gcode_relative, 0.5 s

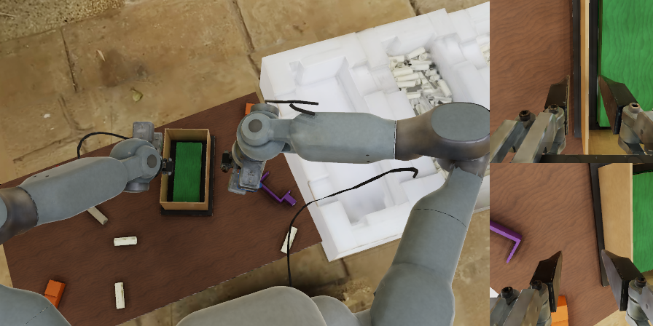R 431 -76 303, 11 19 -98, 41 89 22, 37. L 507 99 269, 24 -8 -97, -31 -95 0, 27. Camera 98 -5 1447, 29 -9 -95, -29 -96 0

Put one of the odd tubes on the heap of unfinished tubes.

T1 G91 G1 X-40.7 Y32.5 Z12.0 A5.7 B5.8 C-10.7 S35.9
T2 G91 G1 X12.1 Y14.1 Z14.3
